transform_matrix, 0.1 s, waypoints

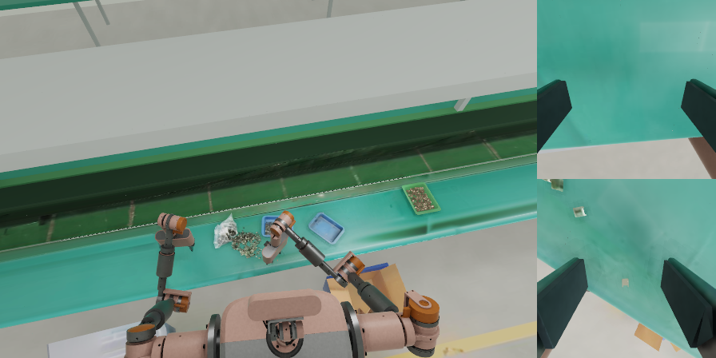R 392 -13 31, 0 2 -100, 71 -70 -1, 51. L 446 409 87, -2 0 -100, -1 -100 0, 78. Camera -81 31 1386, 56 -3 -83, -9 -100 -2
right matrix: 0.703 0.712 0.001 0.392 0.711 -0.703 0.020 -0.013 0.015 -0.013 -1.000 0.031; gripper: 0.051
left matrix: 1.000 -0.010 -0.023 0.446 -0.010 -1.000 0.002 0.409 -0.023 -0.002 -1.000 0.087; gripper: 0.078

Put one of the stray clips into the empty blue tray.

right matrix: 0.707 0.707 -0.002 0.391 0.707 -0.707 0.002 -0.015 0.000 -0.003 -1.000 0.030; gripper: 0.050
left matrix: 1.000 -0.011 -0.023 0.446 -0.011 -1.000 0.002 0.409 -0.023 -0.002 -1.000 0.087
